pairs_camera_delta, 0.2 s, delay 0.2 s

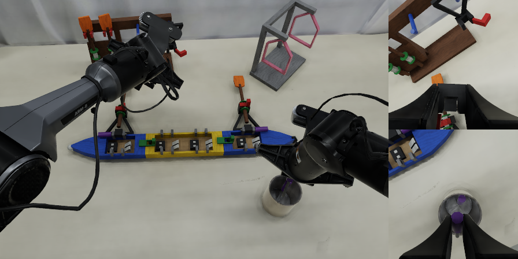R 193 82 612, 6 32 95, 93 33 -17, 11. L -105 -143 711, -12 -15 98, 85 49 18, 27. Camera 713, 2 -52 -85

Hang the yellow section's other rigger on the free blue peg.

R: position x=+4 y=-2 z=-2 rotation rx=+0.4 ry=+0.6 rz=-0.6 grip=-11 | L: position x=-14 y=-41 z=+6 rotation rx=+4.4 ry=+6.5 rz=-19.8 grip=-11
